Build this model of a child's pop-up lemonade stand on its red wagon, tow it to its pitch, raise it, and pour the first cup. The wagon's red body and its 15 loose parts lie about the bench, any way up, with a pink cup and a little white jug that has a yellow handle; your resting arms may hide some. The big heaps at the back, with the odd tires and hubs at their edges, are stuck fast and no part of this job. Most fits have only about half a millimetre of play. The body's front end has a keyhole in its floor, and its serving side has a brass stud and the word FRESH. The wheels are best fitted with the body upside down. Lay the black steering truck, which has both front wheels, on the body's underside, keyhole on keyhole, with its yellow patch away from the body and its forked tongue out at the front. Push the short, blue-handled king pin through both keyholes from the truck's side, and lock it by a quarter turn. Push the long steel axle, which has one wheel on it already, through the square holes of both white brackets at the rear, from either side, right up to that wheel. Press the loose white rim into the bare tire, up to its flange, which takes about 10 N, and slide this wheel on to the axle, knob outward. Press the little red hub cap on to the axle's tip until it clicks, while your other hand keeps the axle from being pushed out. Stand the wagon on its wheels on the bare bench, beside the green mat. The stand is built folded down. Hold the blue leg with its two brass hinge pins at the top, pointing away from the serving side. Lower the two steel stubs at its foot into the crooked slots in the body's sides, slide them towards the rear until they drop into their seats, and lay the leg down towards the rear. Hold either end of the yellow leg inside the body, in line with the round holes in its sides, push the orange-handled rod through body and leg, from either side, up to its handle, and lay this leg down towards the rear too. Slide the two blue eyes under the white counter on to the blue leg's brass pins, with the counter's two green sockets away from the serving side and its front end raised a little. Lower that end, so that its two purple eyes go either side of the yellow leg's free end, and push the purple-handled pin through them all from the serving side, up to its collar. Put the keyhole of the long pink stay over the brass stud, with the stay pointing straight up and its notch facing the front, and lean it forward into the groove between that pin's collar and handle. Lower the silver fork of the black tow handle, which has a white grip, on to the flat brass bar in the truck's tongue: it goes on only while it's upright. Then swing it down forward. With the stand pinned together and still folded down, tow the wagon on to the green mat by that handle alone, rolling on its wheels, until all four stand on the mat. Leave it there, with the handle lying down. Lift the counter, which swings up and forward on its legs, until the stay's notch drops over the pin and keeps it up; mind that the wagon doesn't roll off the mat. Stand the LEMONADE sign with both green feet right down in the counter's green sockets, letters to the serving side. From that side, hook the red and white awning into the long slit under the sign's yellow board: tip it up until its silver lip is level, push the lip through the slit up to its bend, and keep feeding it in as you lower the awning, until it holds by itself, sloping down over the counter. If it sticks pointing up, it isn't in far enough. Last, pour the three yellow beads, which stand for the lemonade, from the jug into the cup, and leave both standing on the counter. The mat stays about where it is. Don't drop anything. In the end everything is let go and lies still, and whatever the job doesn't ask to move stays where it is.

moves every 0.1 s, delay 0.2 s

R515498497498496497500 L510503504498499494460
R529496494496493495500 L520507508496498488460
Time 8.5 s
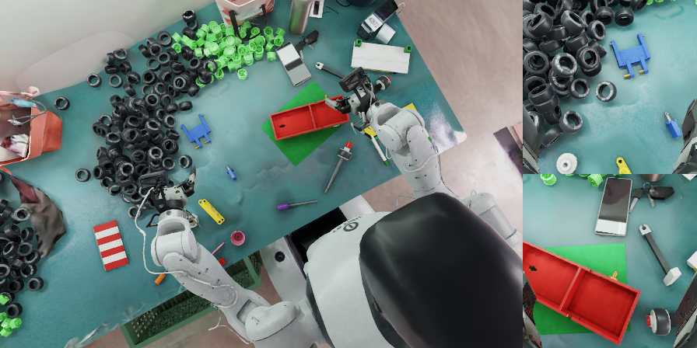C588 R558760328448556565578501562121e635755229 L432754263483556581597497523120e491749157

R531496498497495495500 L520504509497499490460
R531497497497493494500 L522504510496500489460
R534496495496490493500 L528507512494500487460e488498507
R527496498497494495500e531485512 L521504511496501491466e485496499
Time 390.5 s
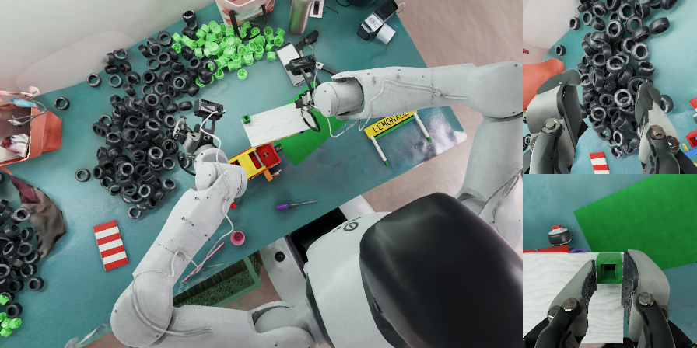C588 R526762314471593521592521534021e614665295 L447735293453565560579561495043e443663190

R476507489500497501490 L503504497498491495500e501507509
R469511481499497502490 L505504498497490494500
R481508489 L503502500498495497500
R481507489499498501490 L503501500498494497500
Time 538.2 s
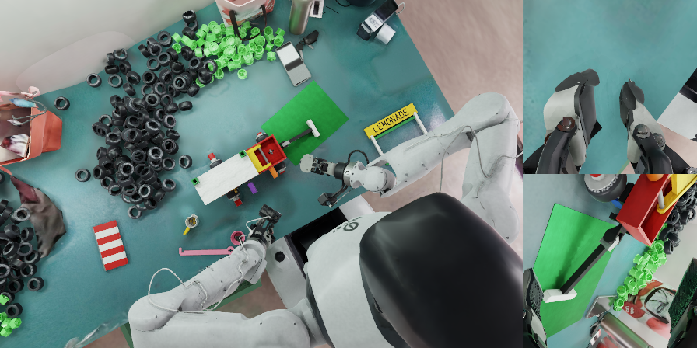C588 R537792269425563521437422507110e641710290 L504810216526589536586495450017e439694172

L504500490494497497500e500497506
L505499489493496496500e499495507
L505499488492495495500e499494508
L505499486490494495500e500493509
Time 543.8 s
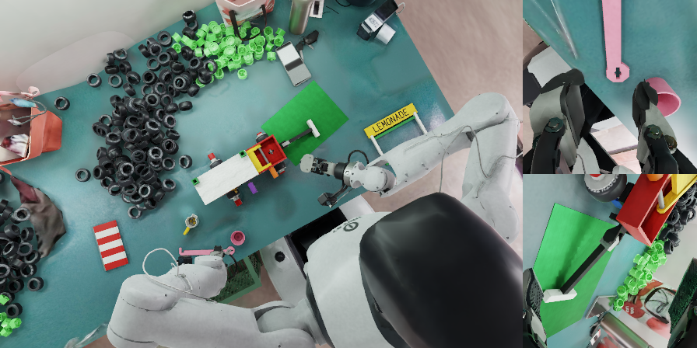C588 R537792269425563521437422507110e641710290 L462805188501600500501500600039e443663191

L503511501
L501509500
L500510500
L500510500
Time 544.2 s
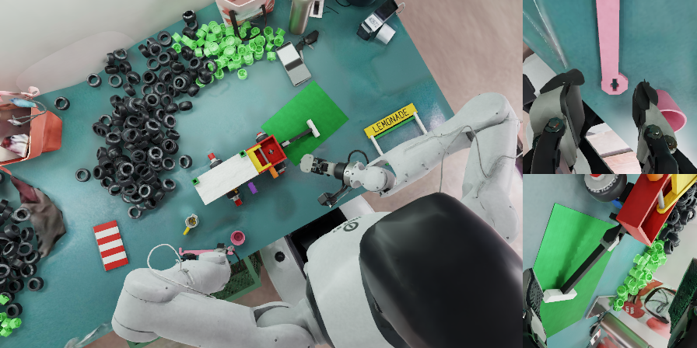C588 R537792269425563521437422507110e641710290 L463810189501600500500500600039e442670192

L500508499
L500507500
L500507500
L500508500
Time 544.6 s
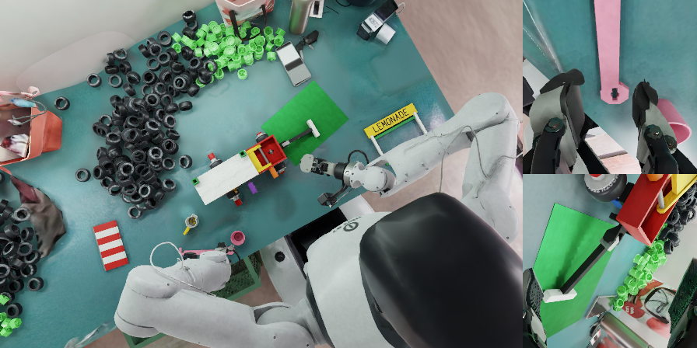C588 R537792269425563521437422507110e641710290 L463814189501600500500500600039e442674193

L500506500
L500502500
hold
hold
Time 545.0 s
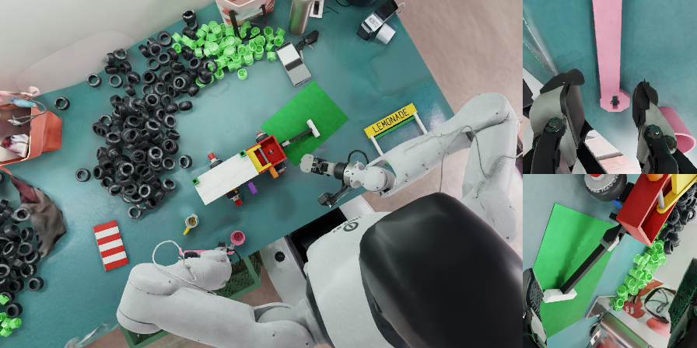C588 R537792269425563521437422507110e641710290 L464816189501600500500500600039e441676193

hold
L500502500
L500504500
L500505500
L500504500
L500504500
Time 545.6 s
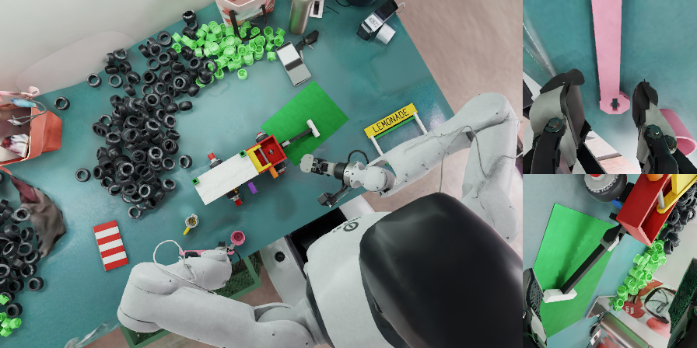C588 R537792269425563521437422507110e641710290 L463817189501600500500500600039e442677194

L500505500
L500503500
L500500500
L500500500
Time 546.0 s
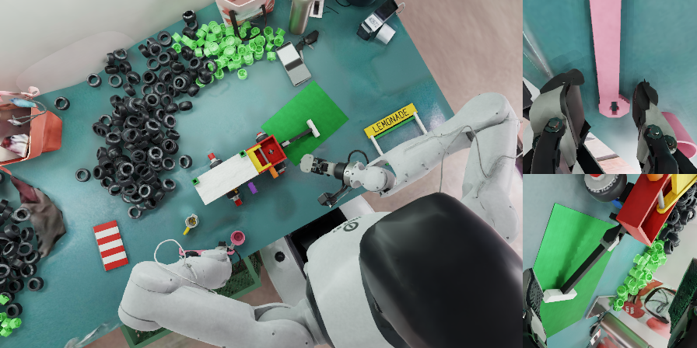C588 R537792269425563521437422507110e641710290 L463818189500600500500500600039e442678194

L500503499
hold
hold
hold
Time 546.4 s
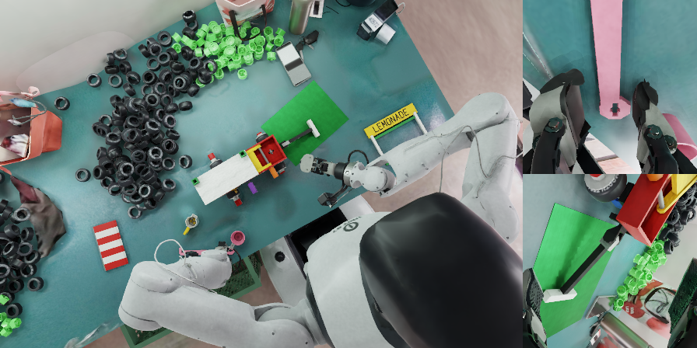C588 R537792269425563521437422507110e641710290 L463818189500600500500500600039e442678194

hold
L500500500
L500500500500500500461
L500500500500500500461
L501500501500500500474
L501500501500500500486
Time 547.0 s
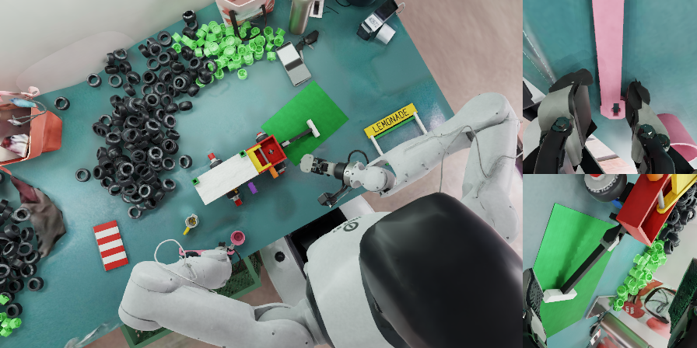C588 R537792269425563521437422507110e641710290 L463818189500600500500500600015e442677194

L500500501500500500486
L500500500500500500486
L500500500
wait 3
L500482500
L500465500
L500474501
L500491501
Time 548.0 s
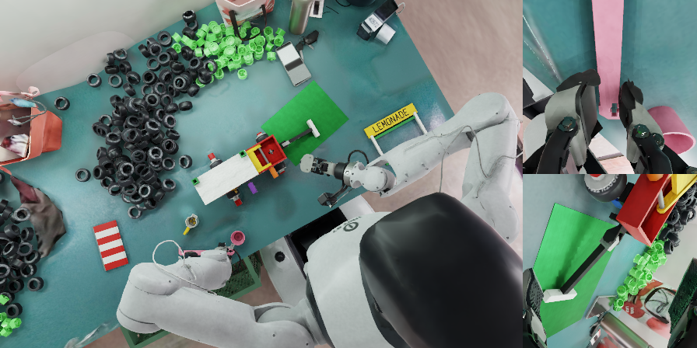C588 R537792269425563521437422507110e641710290 L463811189500600500500500600015e442674193

hold
hold
hold
L495498505502500501490e501497502
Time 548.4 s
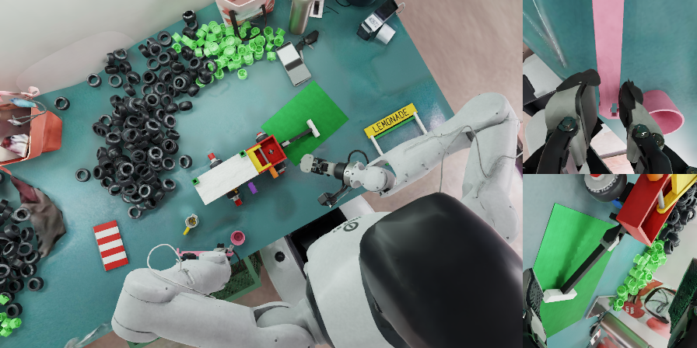C588 R537792269425563521437422507110e641710290 L463809189500600500500500600015e443668193

L478494520505498505490e505490510
L455485540510497510490e512480520
L432472561516497516490e519470527
L415453577520496522490e527463529
L405431589525497526490e534457529
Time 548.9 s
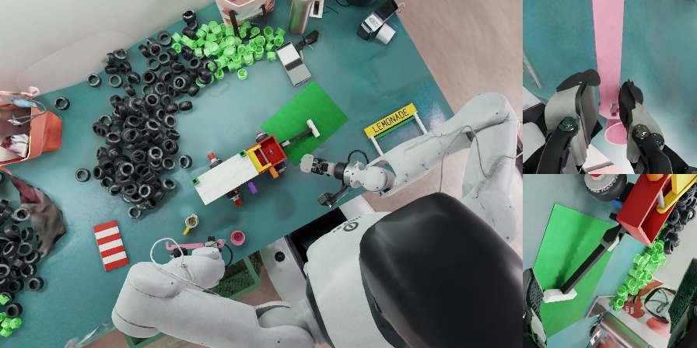C588 R537792269425563521437422507110e641710290 L451805201490599511496488599015e446663198

L404407596528499528490e540455526
L412387593529501528490e544456521
L451428554517502517490e527475510
L461425545515502517490e525478507
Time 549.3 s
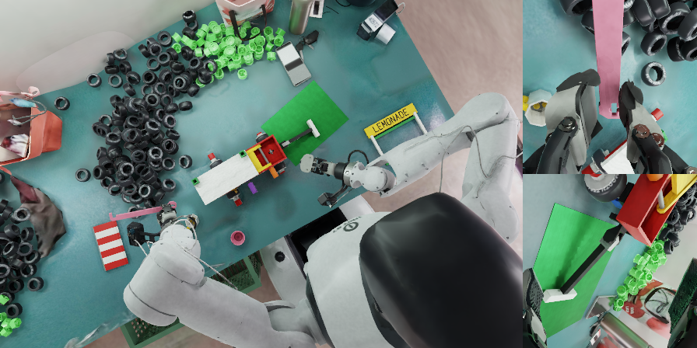C588 R537792269425563521437422507110e641710290 L410768242453574549505447585015e461646209

L460402552521502520490e532475507
L465395554521504520490e533475505
L483435529512503512490e521485502
L494473511504501505490e509494501
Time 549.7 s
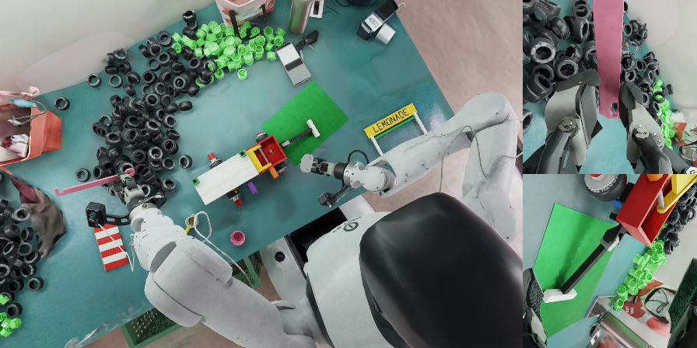C588 R537792269425563521437422507110e641710290 L395733262440545566522430568015e472637212

L498494502
hold
hold
hold
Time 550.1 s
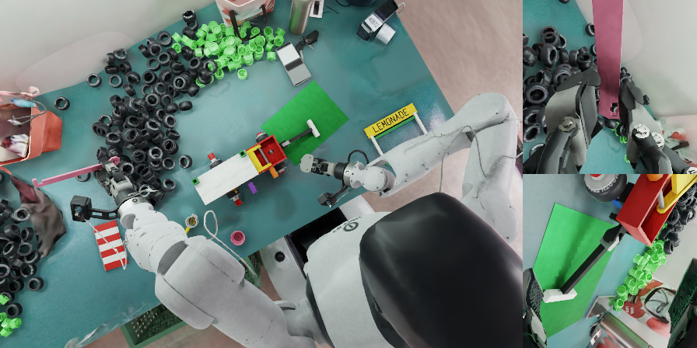C588 R537792269425563521437422507110e641710290 L394726265439540568526429565015e475634213

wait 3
L503503502501500499490e499501500
L513512508503499496490e496504501
L527525515506499491490e491508501
L541538520509498485490e486512501
L552543523511496481490e483515500
L563543526512495478490e481517500
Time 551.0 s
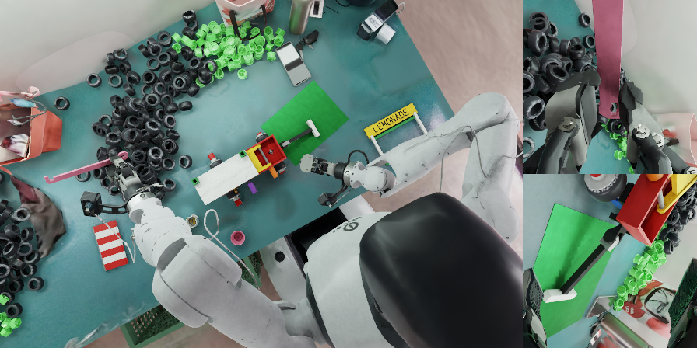C588 R537792269425563521437422507110e641710290 L401732269441540570519423561015e473636213

L569540526512494476490e481518499
L573534524511493475490e480520498
L574527521511491474490e480520496
L572518519510490474490e481520495
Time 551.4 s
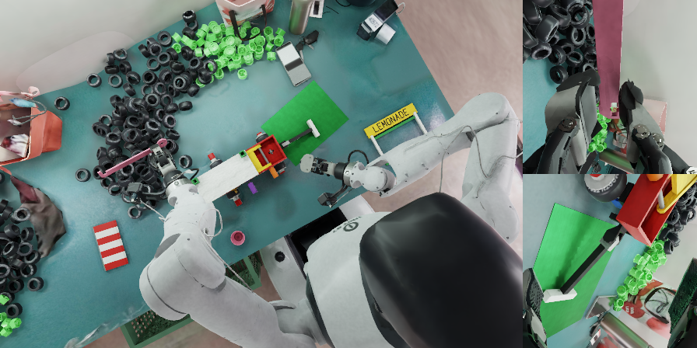C588 R537792269425563521437422507110e641710290 L429749280448546572483412545015e465643212

L567511515508491475490e482519494
L560503513507492476490e484517494
L551498509506492479490e487515494
L541495507505493483490e489513495
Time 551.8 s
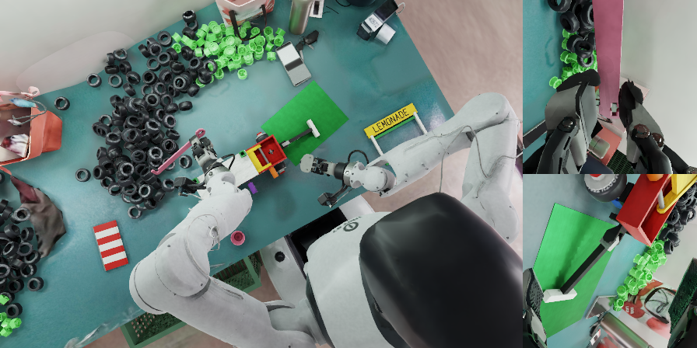C588 R537792269425563521437422507110e641710290 L455754287456555571447420529015e458651210

L530496504503495488490e492510496
L518497502501497493490e495506497
L508499500500499496490e497503498
L503500499
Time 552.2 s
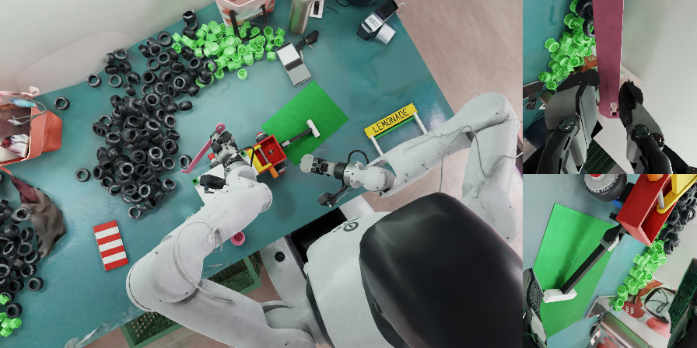C588 R537792269425563521437422507110e641710290 L467752289460559570432429520015e455654209

hold
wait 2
L507500503501502499490e499503500
L522501511503508496490e496509500
L542502519505515492490e492517499
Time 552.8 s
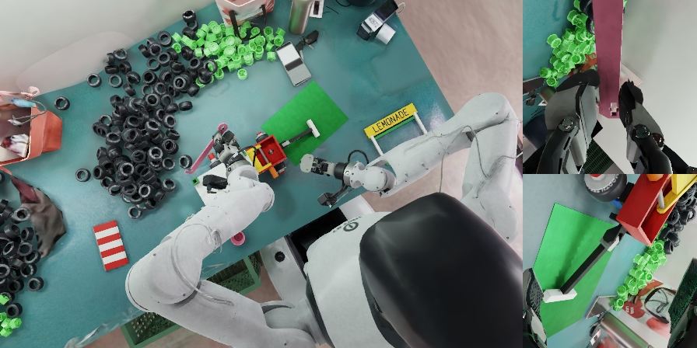C588 R537792269425563521437422507110e641710290 L469752289461559571431430520015e454656208

L558498525508520489490e489526498
L570490527512524487490e487533496
L577481525515527485490e486539493
L576472518517528485490e485543488
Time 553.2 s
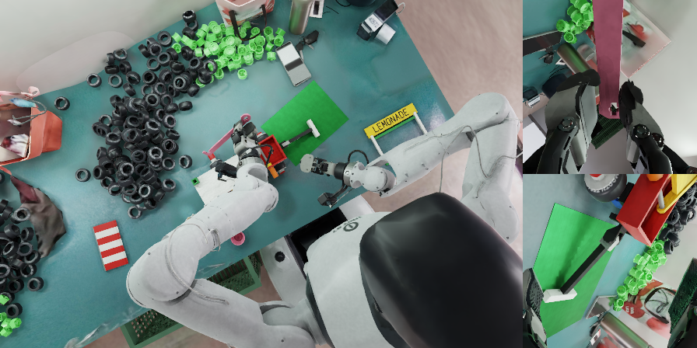C588 R537792269425563521437422507110e641710290 L493749299493552585430437533015e450665206

L567463510519527486490e486546483
L555459501519526487490e488546479
L540460492519524490490e490544474
L525466485519521494490e492542471
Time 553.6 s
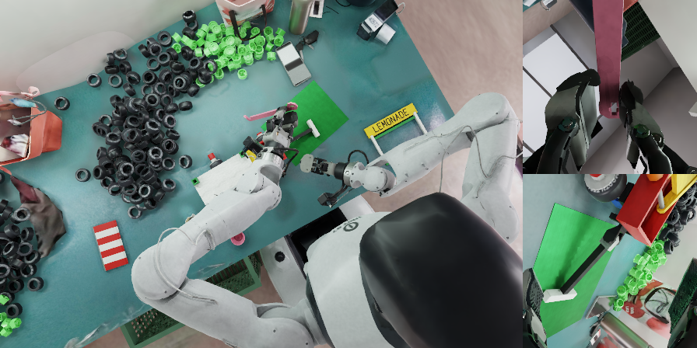C588 R537792269425563521437422507110e641710290 L523734304541524588436439546015e445682200

L512476479517518498490e495538468
L501488476514516501490e497533467
L494499474511514503490e498527467
L489508475507511505490e500522469
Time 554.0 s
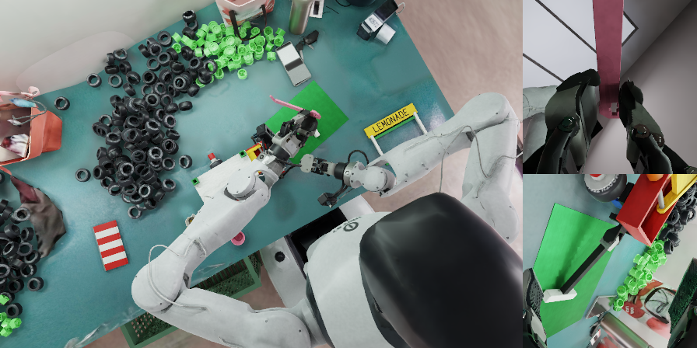C588 R537792269425563521437422507110e641710290 L532722295568501574450428547015e442697189

L487514476504509506490e500517472
L487515480503507506490e501512477
L488514485501504505490e501508483
L492509491500502503490e501504490
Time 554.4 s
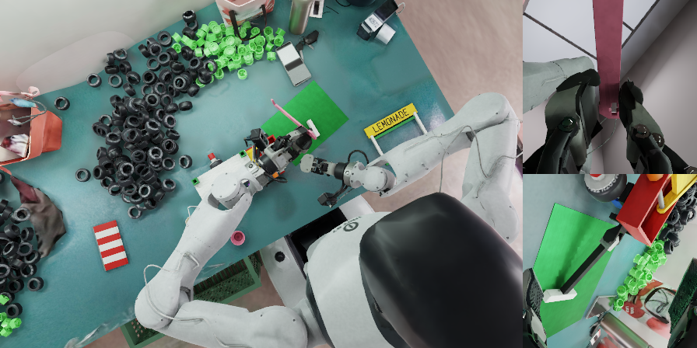C588 R537792269425563521437422507110e641710290 L528726284578502562464420547015e442704178

L496504497e500502496
L499502500
hold
hold
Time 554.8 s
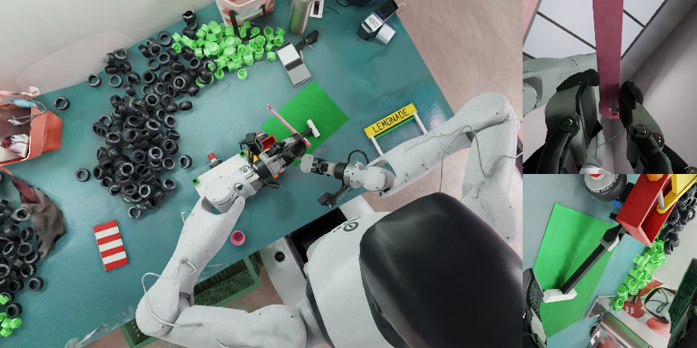C588 R537792269425563521437422507110e641710290 L527728282580504561467419548015e442705174

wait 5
Le500501500
L502502500e501502501
L504504500501500502490e502504501
L507506500502501504490e502506501
L509507500503501505490e503508502
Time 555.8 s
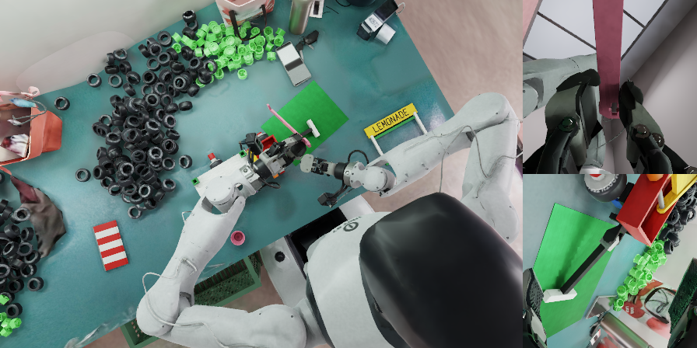C588 R537792269425563521437422507110e641710290 L527729282579504561468418547015e442706175

L510508500504500506490e504510502
L511508501505500506490e505512501
L513508501506500506490e507514502
L512509502506499507490e508515501
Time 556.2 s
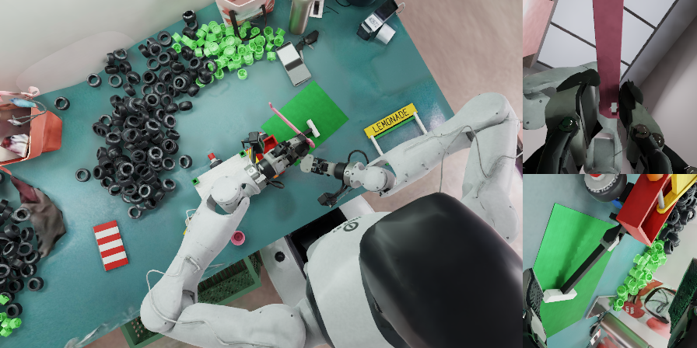C588 R537792269425563521437422507110e641710290 L531733282579508561477412542015e444710175

L512508503507498508490e509517500
L512507505509498508490e510518500
L511506506510497508490e512520499
L507504509510495509490e513521498
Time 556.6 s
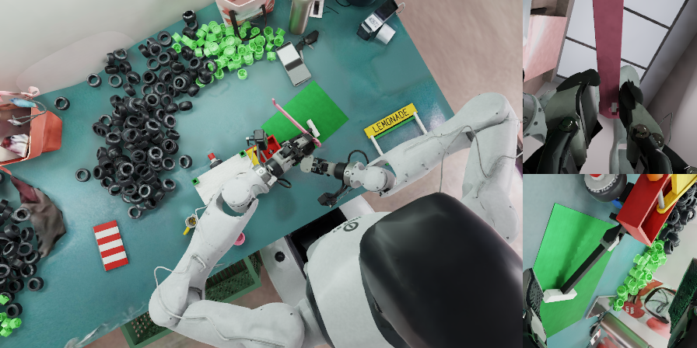C588 R537792269425563521437422507110e641710290 L535737284576511563488406531015e448717175

L505502510510494509490e514521497
L503499512511492508490e516522496
L500497513512491508490e518522494
L496495513513490509490e519522493
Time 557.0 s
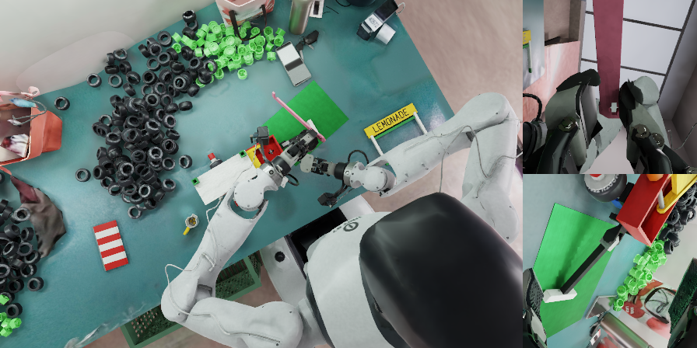C588 R537792269425563521437422507110e641710290 L536738289568511572500401515015e453725174

L491493514513488509490e520522491
L486490514513486508490e522522490
L482488513513484508490e524521488
L477488511512483508490e525520487
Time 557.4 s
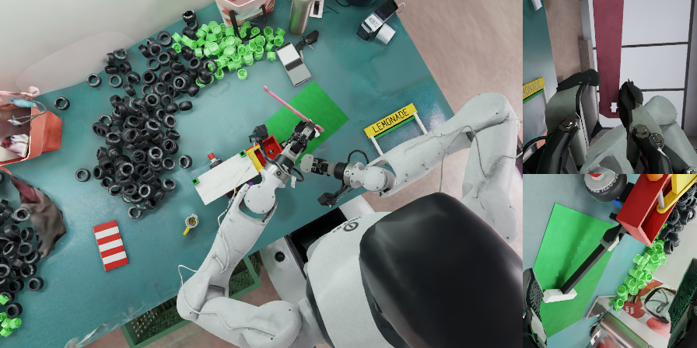C588 R537792269425563521437422507110e641710290 L532736296553504585515401495015e462734171

L472487508512482508490e526518485
L466486505512480509490e527517484
L463487502511480509490e528515483
L460487498511479509490e529514483
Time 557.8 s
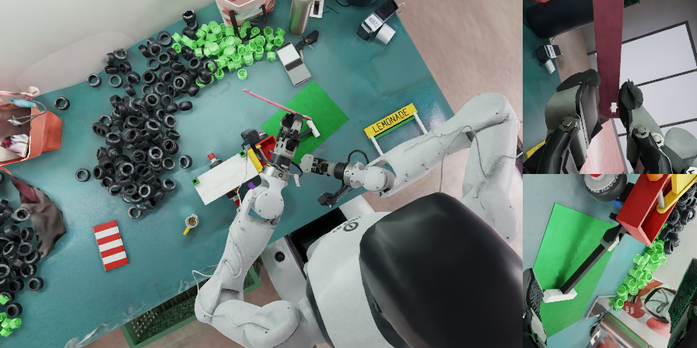C588 R537792269425563521437422507110e641710290 L520730300529493596533407483015e472742166

L457488493510478510490e529512482
L457489488508478510490e529510481
L456490483507478510490e530508481
L457491479507478511490e530506481
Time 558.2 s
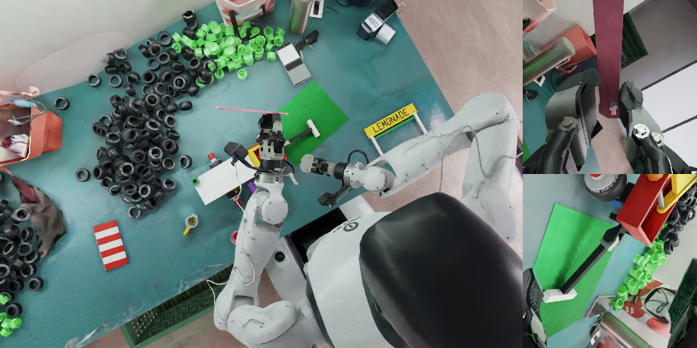C588 R537792269425563521437422507110e641710290 L502724298500480598553417483015e484747159

L459493476506478512490e529504481
L462494473504479512490e528502482
L465495471503480513490e528500482
L469496469502481513490e527499482
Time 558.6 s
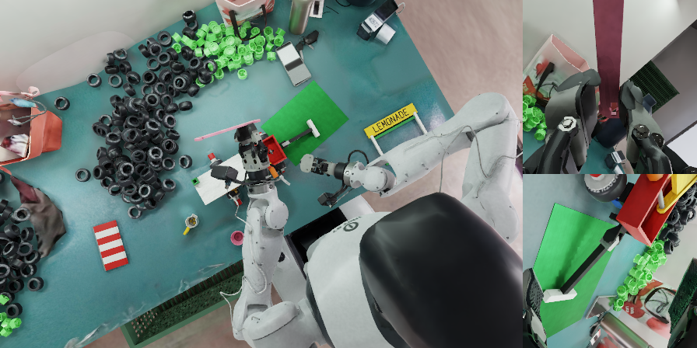C588 R537792269425563521437422507110e641710290 L487721289477470592570428494015e494749152

L473497469501483513490e526497483
L477497469501484513490e524496484
L480498470500485512490e523496486
L485499473499486512490e521495487
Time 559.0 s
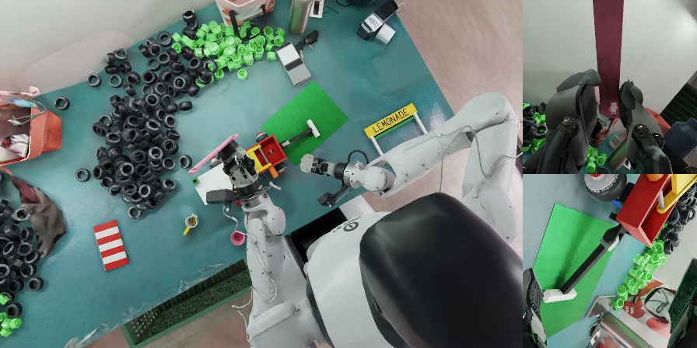C588 R537792269425563521437422507110e641710290 L474718275460459582583447514015e506748145

L488498474498487512490e519495488
L491499477498490511490e518494489
L492499479498491510490e516494491
L494499482498492508490e513495492
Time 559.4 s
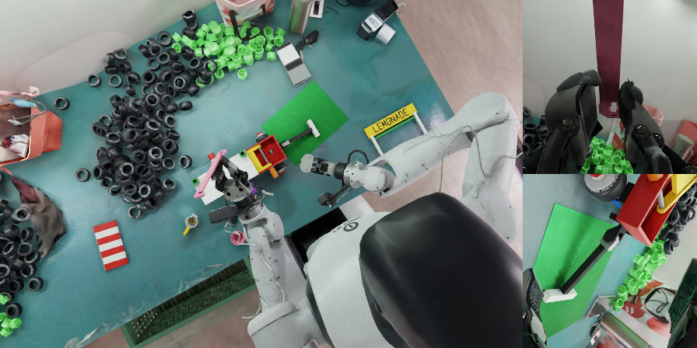C588 R537792269425563521437422507110e641710290 L470717265454452575588463531015e514746140

L496499486498494507490e511495493
L498499489498495506490e509496495
L499499491499497504490e506497496
L499499495e503498498
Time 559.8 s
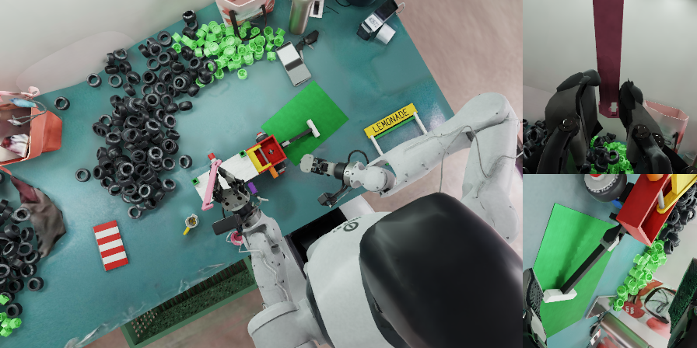C588 R537792269425563521437422507110e641710290 L468717259453450572588474540015e518744137

L499499498e501500500
L500498499
L500498499
L500498499
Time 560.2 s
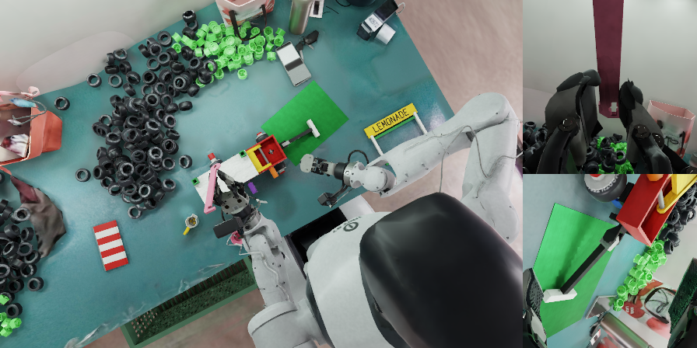C588 R537792269425563521437422507110e641710290 L468717258453449572588476541015e520744136

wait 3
L502514496497499500490
L504529493494499500490
L504537492493499499490
L504537492492499499490
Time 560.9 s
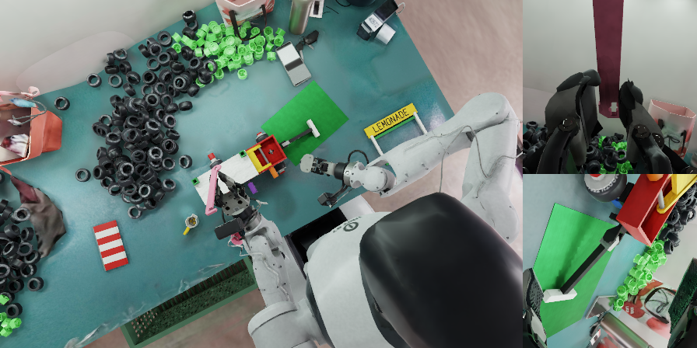C588 R537792269425563521437422507110e641710290 L468720257452450572588477542015e520743135

L505538492491499498490
L505537491491499498490
L505536491491500499490
L505537491491500499490
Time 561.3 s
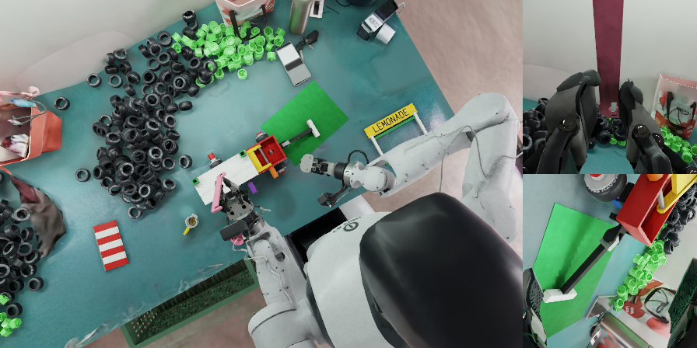C588 R537792269425563521437422507110e641710290 L470736253450461577587480546015e522740131

L505536492491499499490
L505537491491499499490
L505537491491500499490
L505537491491500499490
